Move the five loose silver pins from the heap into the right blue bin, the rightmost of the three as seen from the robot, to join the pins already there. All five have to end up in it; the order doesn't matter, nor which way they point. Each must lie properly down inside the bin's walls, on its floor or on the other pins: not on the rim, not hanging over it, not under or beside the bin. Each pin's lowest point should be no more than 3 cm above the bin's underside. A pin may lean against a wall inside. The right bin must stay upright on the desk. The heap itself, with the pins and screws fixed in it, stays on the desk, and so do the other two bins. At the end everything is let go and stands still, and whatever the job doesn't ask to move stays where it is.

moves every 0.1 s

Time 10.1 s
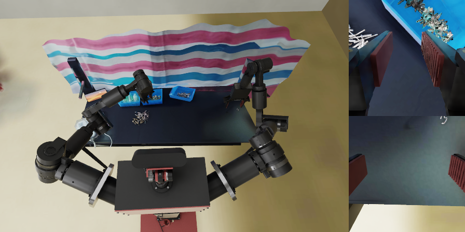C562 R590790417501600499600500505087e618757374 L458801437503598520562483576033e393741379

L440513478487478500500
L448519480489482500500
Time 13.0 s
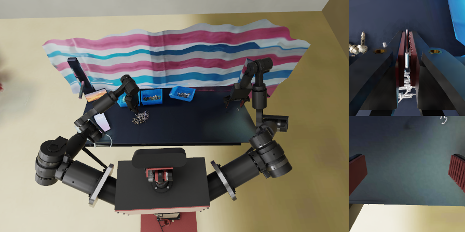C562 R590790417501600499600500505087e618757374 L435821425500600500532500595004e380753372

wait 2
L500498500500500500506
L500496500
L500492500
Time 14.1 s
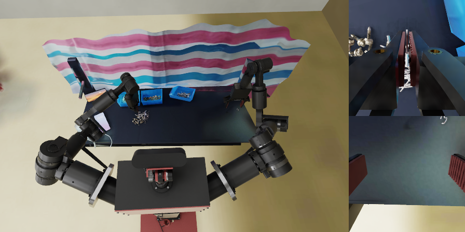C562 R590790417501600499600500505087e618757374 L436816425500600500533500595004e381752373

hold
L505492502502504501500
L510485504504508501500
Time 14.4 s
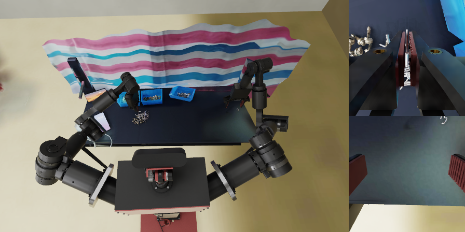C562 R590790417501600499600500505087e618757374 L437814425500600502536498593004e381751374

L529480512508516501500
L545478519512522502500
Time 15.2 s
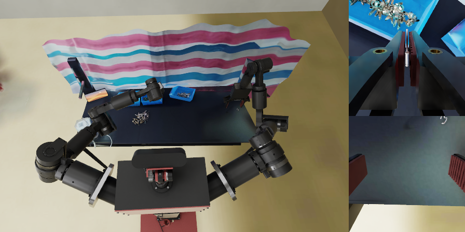C562 R590790417501600499600500505087e618757374 L474802443505594534585478549004e401739378

L556495522513523502500
L556496521512524502500
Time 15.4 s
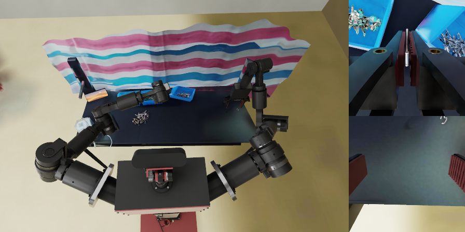C562 R590790417501600499600500505087e618757374 L488801450511589543594476525004e407736377

L555500521512523502500
L556502521513523502500
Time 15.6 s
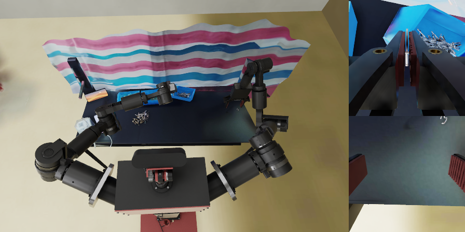C562 R590790417501600499600500505087e618757374 L500801455517585549597477506004e412735376

L549510518512521502500
L543516516510519502500e518495492
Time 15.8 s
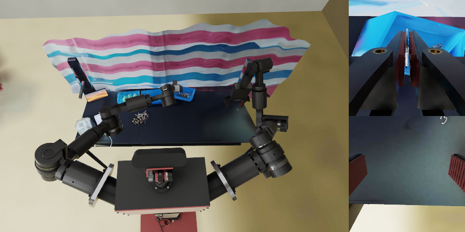C562 R590790417501600499600500505087e618757374 L510804460524581553597479488004e416734375

L527523510508516501500e506501495
L512525506507513501500
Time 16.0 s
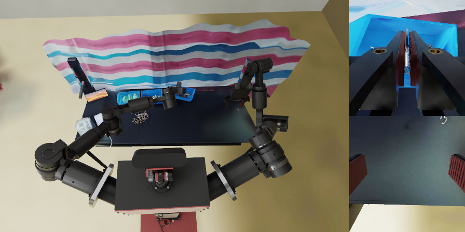C562 R590790417501600499600500505087e618757374 L516808461530579554595481476004e418735373

L504522501504509501500
L499514501503504500500
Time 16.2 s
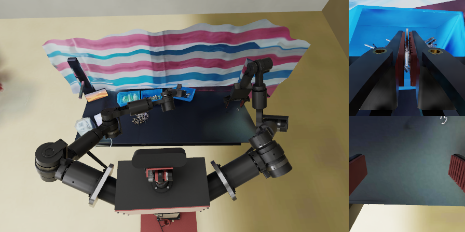C562 R590790417501600499600500505087e618757374 L516813461532577555594482470004e416737373

L499507500
L500503499e499497502
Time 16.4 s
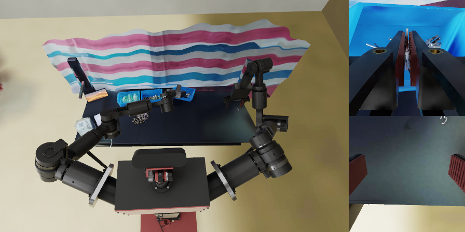C562 R590790417501600499600500505087e618757374 L516814461532577555594483469004e415738373

Le501495502
hold
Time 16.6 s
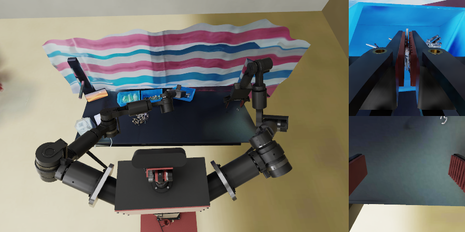C562 R590790417501600499600500505087e618757374 L516814461532577555594483469004e415737373

hold
hold
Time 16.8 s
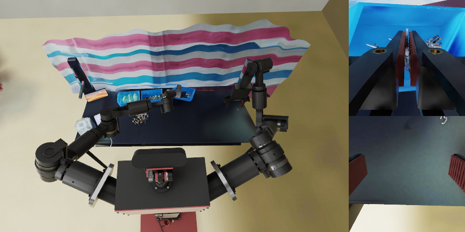C562 R590790417501600499600500505087e618757374 L516814461532577555594483469004e415737373

L500499500500500500531
L500498500500500500531
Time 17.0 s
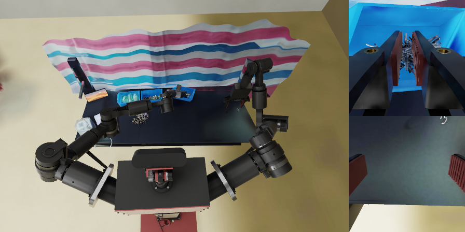C562 R590790417501600499600500505087e618757374 L516814461532577555594483469020e415737373

L500490500499501501523
L499483499498503502505
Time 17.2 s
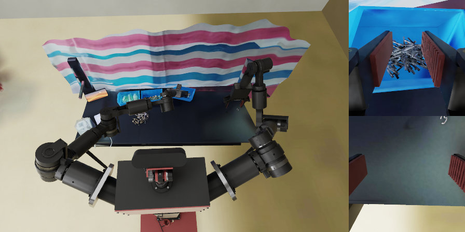C562 R590790417501600499600500505087e618757374 L516812461532578554593484468033e414736375

L480472490497505504500
L461466480497507506500e454486527
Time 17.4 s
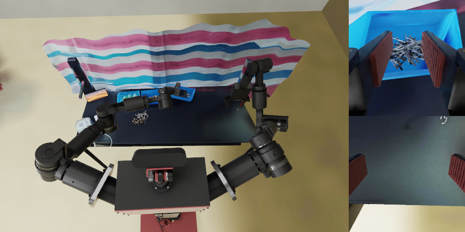C562 R590790417501600499600500505087e618757374 L514807458532579552592485465033e411734377

L448477475496508506500e443493524
L440490472496508507500
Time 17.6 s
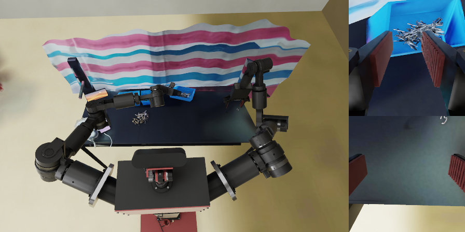C562 R590790417501600499600500505087e618757374 L501801451531583546590490458033e396732382

L438499469496508507500
L438502469496508507500
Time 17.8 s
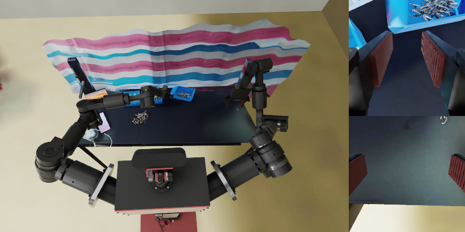C562 R590790417501600499600500505087e618757374 L488801443530586542587493452033e385733383

L438506469496507507500
L438508469496508506500
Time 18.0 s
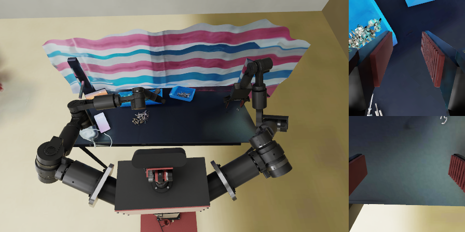C562 R590790417501600499600500505087e618757374 L476802436528588537584495447033e374734383

L439510469496508506500e450509491
L438512470495507507500e453509488
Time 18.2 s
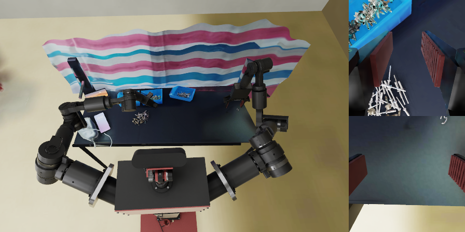C562 R590790417501600499600500505087e618757374 L464804429526591533581498441033e364736380

L445515472496506506500
L451516475497505505500
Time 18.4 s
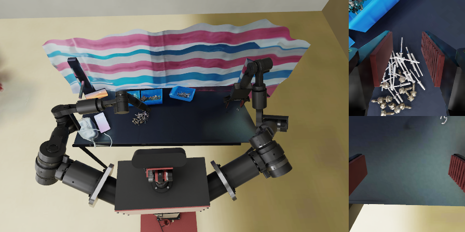C562 R590790417501600499600500505087e618757374 L454807423524593529578499438033e355737377

L465520483498504504500
L478523491498502502500
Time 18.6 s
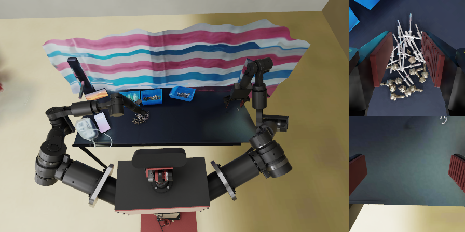C562 R590790417501600499600500505087e618757374 L448810420523593527577500436033e351737375

L490519496
L497514499
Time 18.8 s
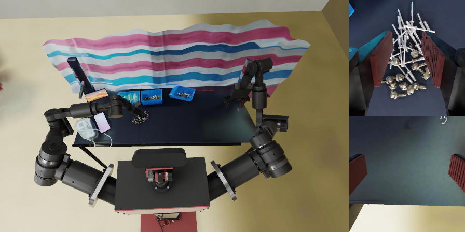C562 R590790417501600499600500505087e618757374 L446814419523594526576499435033e349739373

L500507500e502507497
L500502500e502505498
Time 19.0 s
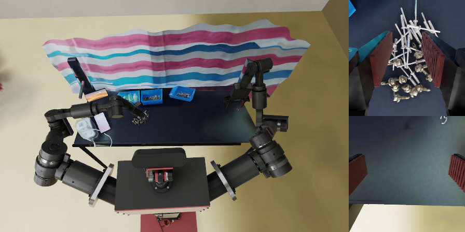C562 R590790417501600499600500505087e618757374 L445816419523594526576500435033e349739373

hold
hold
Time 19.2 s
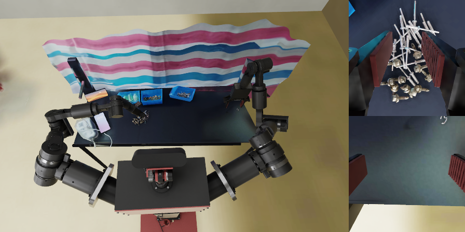C562 R590790417501600499600500505087e618757374 L446816419523594526576500436033e349740373

hold
L499501500500500501486
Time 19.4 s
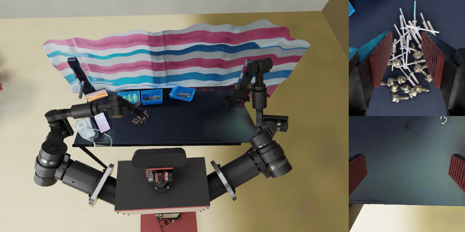C562 R590790417501600499600500505087e618757374 L445816419522594526576500436031e349740373

L498503501500500501486
L499505501500500500491
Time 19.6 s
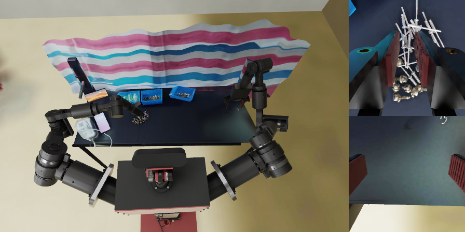C562 R590790417501600499600500505087e618757374 L445816420522594526577500436017e349740373

L499506502
L500505501
